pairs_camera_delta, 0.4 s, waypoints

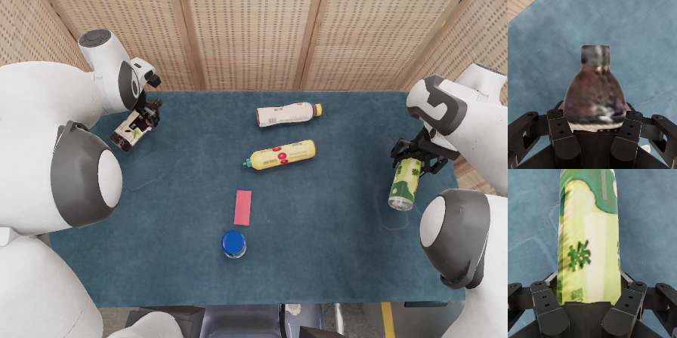R 457 5 873, -20 69 70, -91 -39 12, 56. L -343 -161 929, 0 37 93, 82 53 -21, 54. Camera 888, 2 -38 -93

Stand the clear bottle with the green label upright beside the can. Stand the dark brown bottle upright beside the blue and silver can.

R: position x=+1 y=+0 z=-6 rotation rx=-0.4 ry=+0.9 rz=-0.1 grip=-40 | L: position x=+1 y=+3 z=-11 rotation rx=-0.3 ry=-0.6 rz=+0.5 grip=-40
